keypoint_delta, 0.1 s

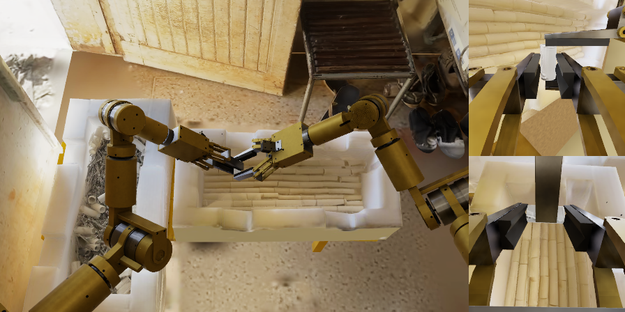R 27 1062 517, -71 71 0, -1 -1 100, 41. L 15 1060 518, 71 71 1, 71 -71 0, 17. Camera 1099, 1 89 46, 100 -1 0

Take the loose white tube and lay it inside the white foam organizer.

R500500500500500541500500459 L500500500518482500483517500
